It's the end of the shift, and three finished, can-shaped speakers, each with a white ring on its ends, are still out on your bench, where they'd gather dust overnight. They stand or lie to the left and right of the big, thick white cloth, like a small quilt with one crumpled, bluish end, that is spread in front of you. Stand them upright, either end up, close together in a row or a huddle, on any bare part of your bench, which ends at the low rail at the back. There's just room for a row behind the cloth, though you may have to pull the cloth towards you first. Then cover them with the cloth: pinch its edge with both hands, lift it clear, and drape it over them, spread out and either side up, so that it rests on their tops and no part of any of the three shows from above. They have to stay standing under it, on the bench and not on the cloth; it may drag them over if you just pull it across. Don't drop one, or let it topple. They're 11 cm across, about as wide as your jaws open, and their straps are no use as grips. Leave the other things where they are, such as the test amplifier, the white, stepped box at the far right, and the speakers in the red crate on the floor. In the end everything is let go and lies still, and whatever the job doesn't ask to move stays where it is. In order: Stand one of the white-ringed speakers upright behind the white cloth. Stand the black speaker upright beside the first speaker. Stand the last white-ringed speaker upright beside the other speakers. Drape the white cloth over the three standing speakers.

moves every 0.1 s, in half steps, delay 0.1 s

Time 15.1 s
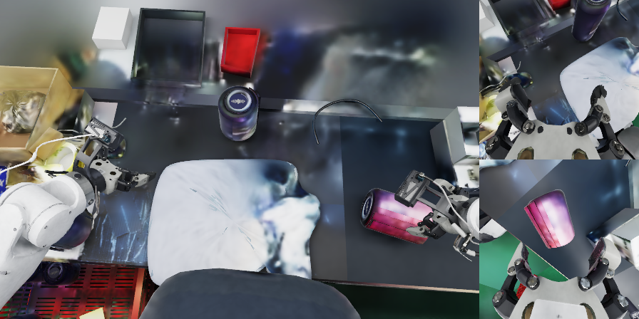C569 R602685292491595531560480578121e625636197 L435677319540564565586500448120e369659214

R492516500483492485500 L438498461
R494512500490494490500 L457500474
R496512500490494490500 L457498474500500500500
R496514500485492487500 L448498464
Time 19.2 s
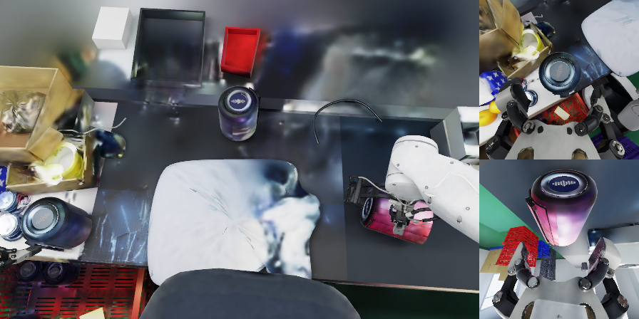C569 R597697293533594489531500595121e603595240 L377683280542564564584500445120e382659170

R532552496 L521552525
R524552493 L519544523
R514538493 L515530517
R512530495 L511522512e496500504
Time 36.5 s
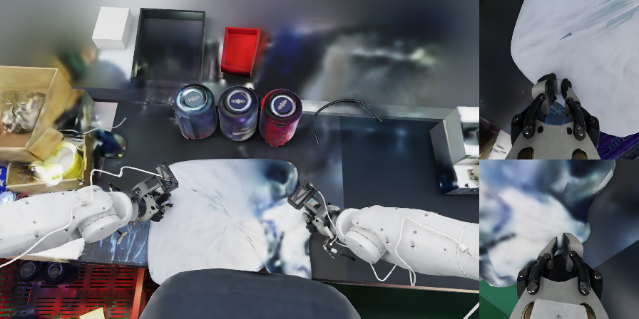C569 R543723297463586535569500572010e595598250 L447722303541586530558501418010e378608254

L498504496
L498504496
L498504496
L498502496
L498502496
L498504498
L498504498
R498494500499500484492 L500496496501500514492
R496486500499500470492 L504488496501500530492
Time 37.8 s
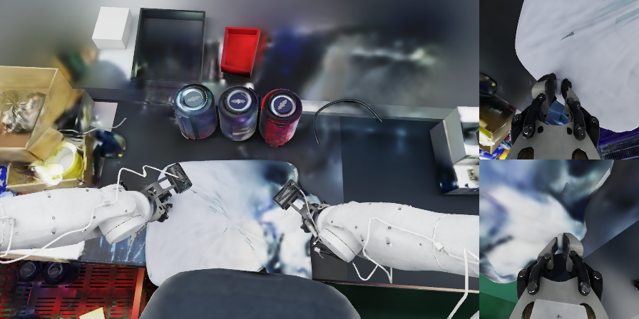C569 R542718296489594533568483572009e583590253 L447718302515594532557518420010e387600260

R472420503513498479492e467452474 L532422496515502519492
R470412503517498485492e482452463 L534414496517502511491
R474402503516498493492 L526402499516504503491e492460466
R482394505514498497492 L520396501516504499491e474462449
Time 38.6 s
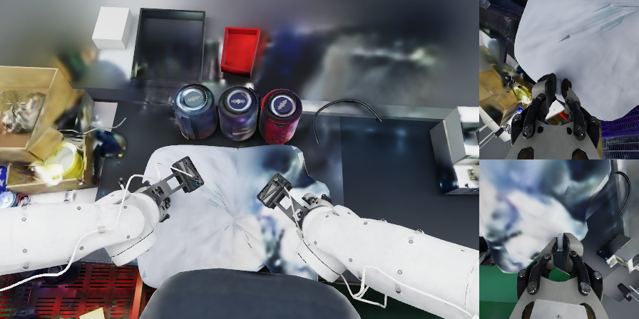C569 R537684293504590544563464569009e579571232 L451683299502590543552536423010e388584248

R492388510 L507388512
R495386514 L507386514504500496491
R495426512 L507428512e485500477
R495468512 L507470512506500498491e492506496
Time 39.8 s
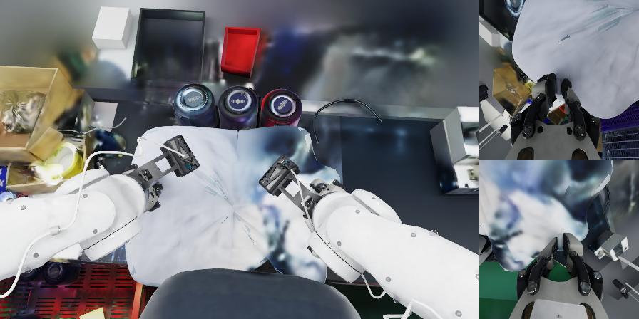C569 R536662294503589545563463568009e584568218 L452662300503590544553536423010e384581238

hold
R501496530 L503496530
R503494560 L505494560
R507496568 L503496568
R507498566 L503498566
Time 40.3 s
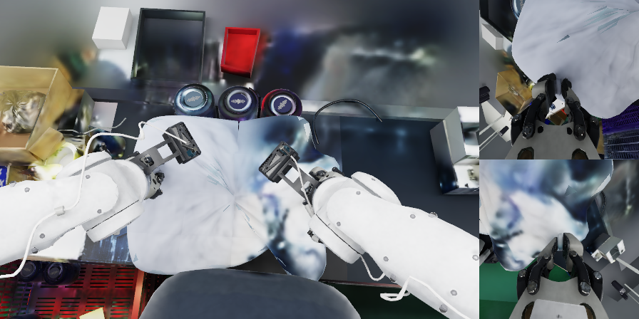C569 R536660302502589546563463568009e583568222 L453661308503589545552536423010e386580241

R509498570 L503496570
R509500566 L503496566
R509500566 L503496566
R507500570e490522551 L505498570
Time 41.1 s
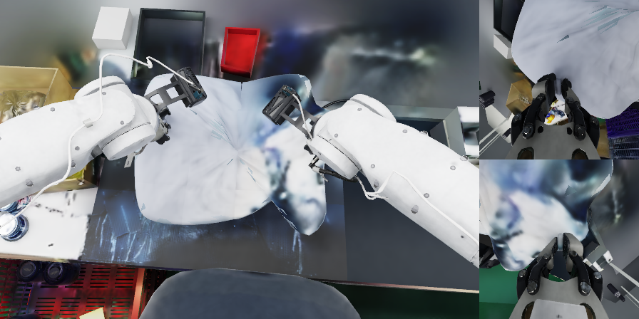C569 R538658329502589545563463568009e577574239 L455658335503590544552536423010e398581254

R507498568 L503496566
R507498572 L505498570e532524539
R507500568 L505498568e530526537
R505500566 L505500566
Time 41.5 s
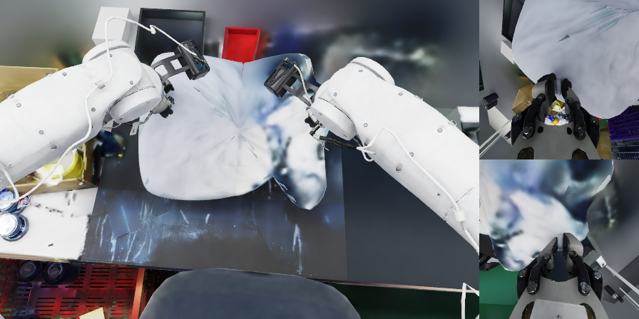C569 R539657343502589545563463568009e572579247 L456657349503589545552537423010e405584261

R505498570 L503498568
R505498568 L501498566
R507510566498502500492 L501508566500500498491
R509520568498502502492e477564553 L501516568
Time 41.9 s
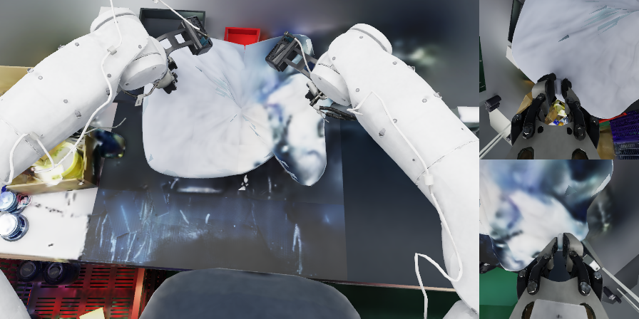C569 R540656357503589545563463568009e567586256 L457656363504589545552536423010e413589268

R509522554e484558543 L499518554498498498491
R510542536498500508492 L496538536496500492491
R509562528497498514492 L491560528495500488491
R507552516496500510492 L495550516498500492491
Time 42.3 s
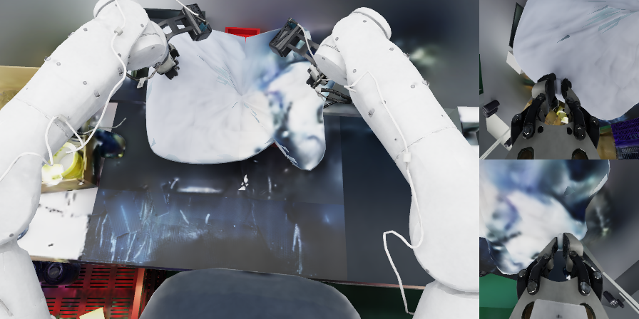C569 R543661367499589545565466568009e565596263 L456661373507590544553534422010e419596274

R506552510497498516492 L496550510495502484491
R505554512499496524492 L499554512495504474491
R504544506497498518492 L500544506495502480491
R502536504497498518492 L502536504495502480491
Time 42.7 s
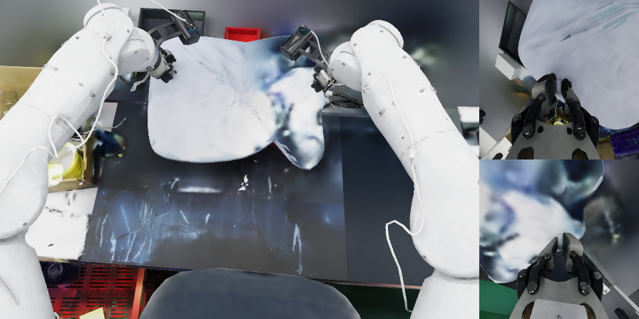C569 R545671370489589544567474569009e569603266 L453671376517589541556526421010e417604276

R502532508499496522492 L500530508497502478491
R504536506499498522492 L496536506495502480492
R500528502499500514492 L502524502495502486491
R500522500499498512492 L502520502497500488492
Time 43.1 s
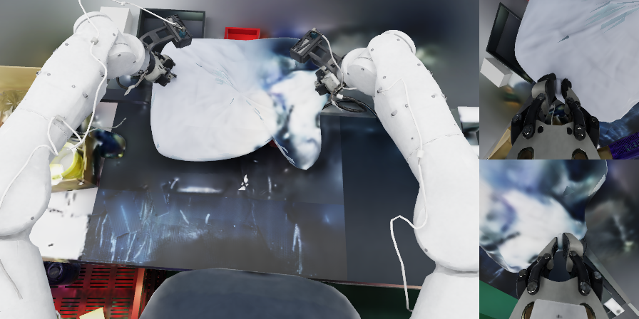C569 R547676371477587543569483570009e573608267 L452676378529588539557517420010e415609277

R498520500499498512492 L502516502499502488492
R500520502499498512492 L502516502497502488492
R498518502498498510492 L502518502498502490492
R500516502498500510492 L502518502498502490492
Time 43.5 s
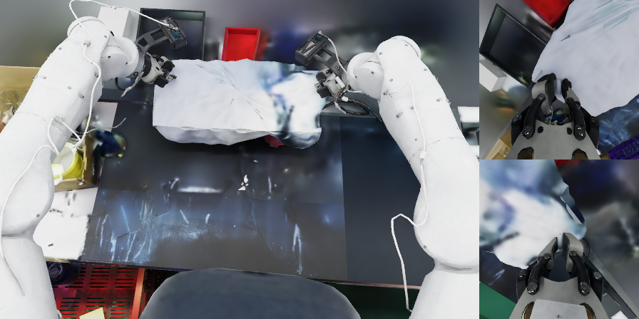C569 R547679372470585543569489571009e574612268 L452679378536585538558512419010e414613278

R502516502498500510492 L502518500498500490491
R502516502500500508492 L500516502498500492492
R502512500 L502510500
R500508498 L502506500
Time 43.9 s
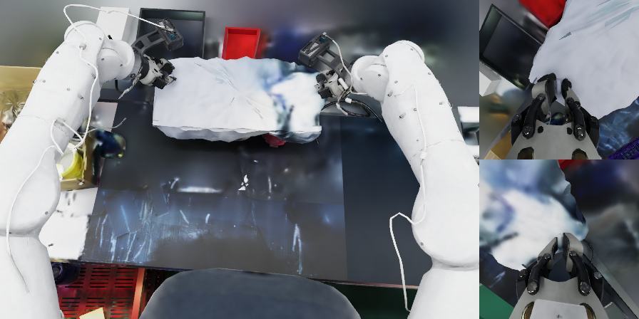C569 R547681372465583543569493572009e575615268 L451681379541584536558507419010e414616279

R502506498
R502504500
R502504500
R500504500
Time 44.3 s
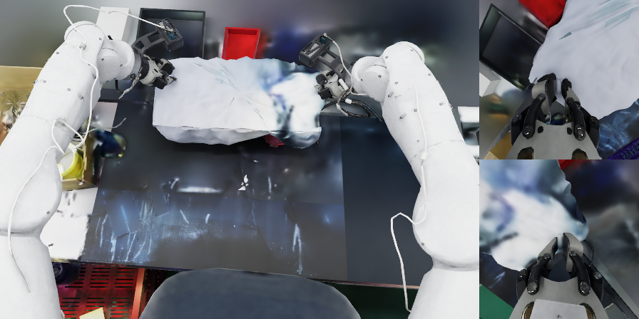C569 R547682372464583543569493572009e575615268 L451682379541584536558507419010e415617279

R500504498
hold
hold
hold
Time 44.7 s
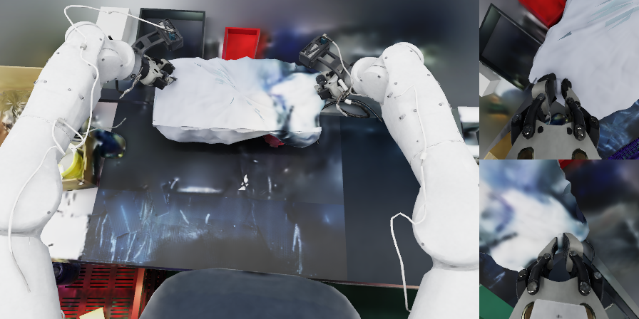C569 R548682372465583542570493572009e575615268 L451682379541584536558507419010e415617279

hold
R500500500500500500528 L500500500500500500528
R500500500500500500528 L500500500500500500528
R500500500500500500521 L500500500500500500521
R500500500500500500505 L500502498500500500505
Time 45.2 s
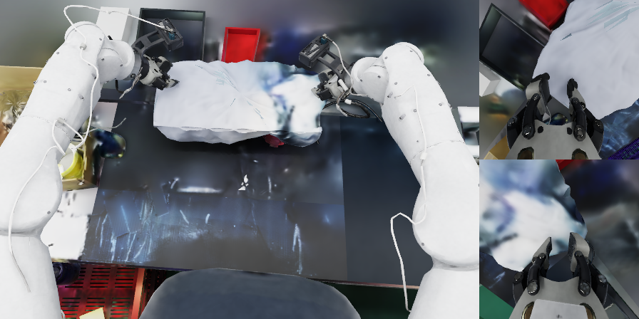C569 R548682372465583542570493572033e575615268 L451682379541583537558507419033e415617279

L500502498
L500500500
hold
R506478494 L490476496
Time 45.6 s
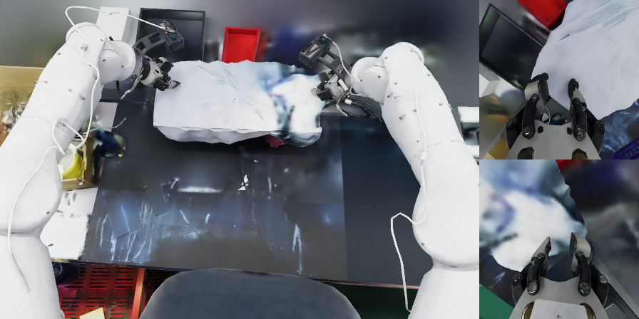C569 R548682372465583542570493571036e576614268 L452682379541583536558507419035e414616278

R511456487 L486454491
R527442477 L469442481
R536442466 L457442472
R548456460 L444456467
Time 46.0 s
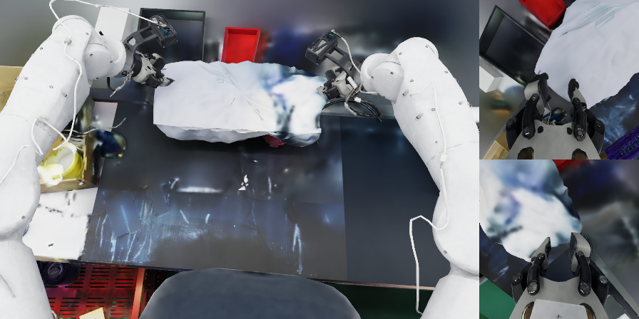C569 R551674368464583542570493572036e580609264 L448674375542584536557507418036e409611276

R548468460 L444470467
R544478464 L451478470
R525484479 L471484483
R519486483 L475488487
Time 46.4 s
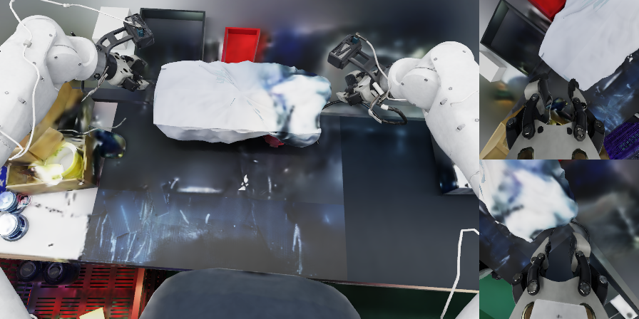C569 R560669361465583542570493571036e589603257 L438669369542583536558507419036e398606269

R519488481 L473490483
R523488483 L469488485
R517490485 L477490489
R513492487 L484492491
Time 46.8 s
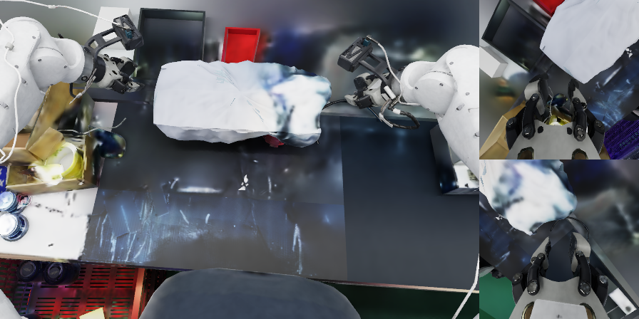C569 R564667358465583543570493571036e593601253 L434667367542583536558507419036e394604267

R512494489 L484494491
R510494490 L486494493
R510494490e514506491 L486494495
R510494492e514506491 L486494493
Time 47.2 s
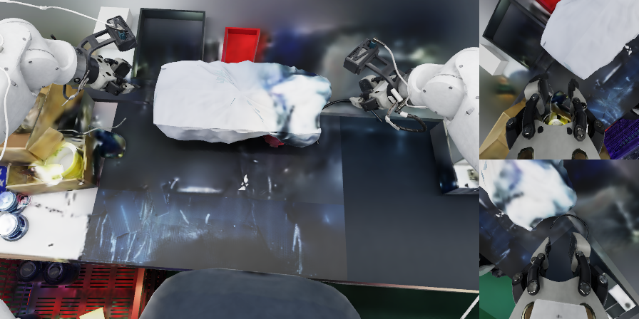C569 R567666355465583543570493571036e595600251 L431666365542583536558507418036e392603265

R506494494 L486494495
R504498494 L492496496
L496498500e494508498
Le494508498
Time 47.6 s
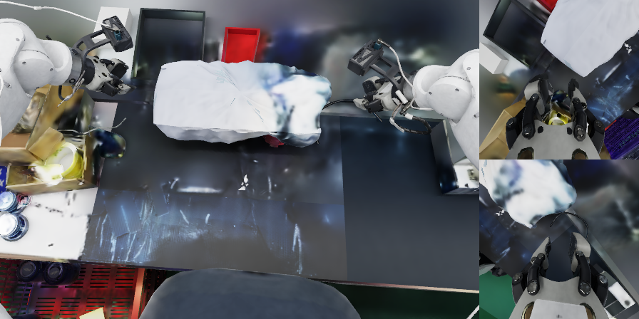C569 R568665354465583543570493571036e597601250 L430665364541584536557507418036e391603264

hold
hold
hold
hold
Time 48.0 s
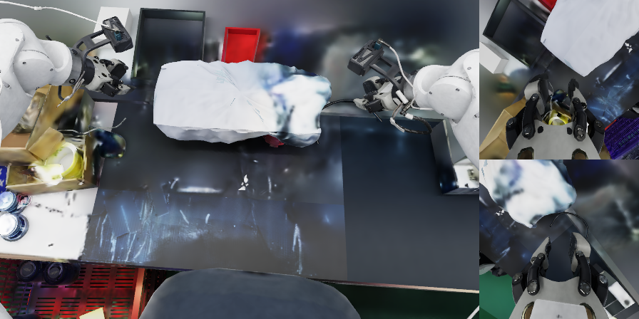C569 R568665354465583543570493571036e597600250 L429665364541584536557507418036e390604264

hold
hold
hold
hold
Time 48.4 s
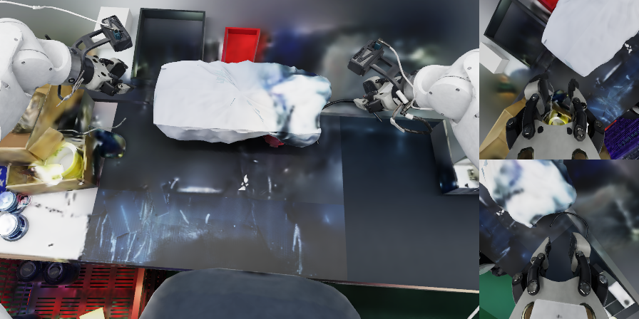C569 R568665354465583543570493571036e597600250 L429665364541583536558507419036e390604264

hold
hold
hold
hold
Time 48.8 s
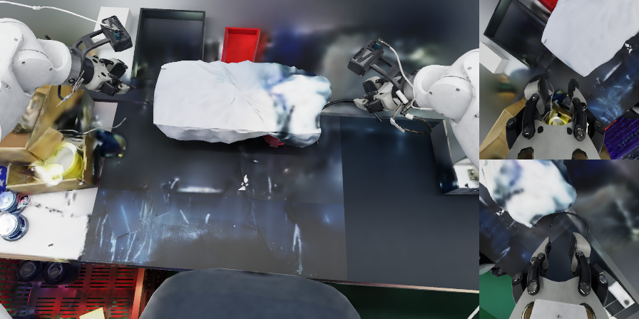C569 R568665354465583543570493571036e597600250 L429665364541583536558507419036e390604264

hold
hold
hold
hold
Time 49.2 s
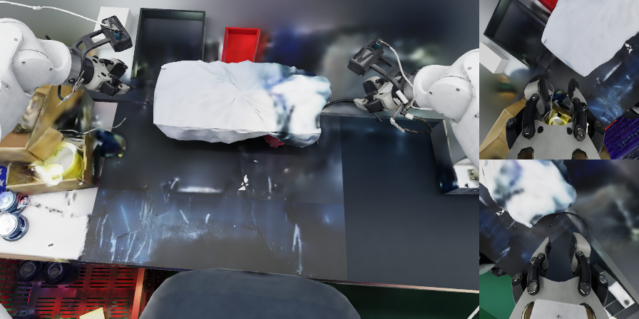C569 R568665354465583543570493571036e597600250 L429665364541583536558507419036e390604264

hold
hold
hold
hold
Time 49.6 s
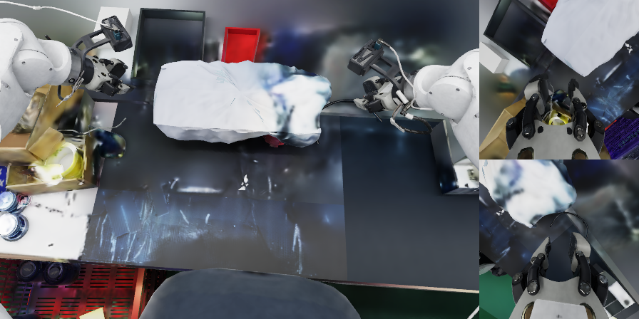C569 R568665354465583543570493571036e597600250 L429665364541583536558507419036e390604264

done
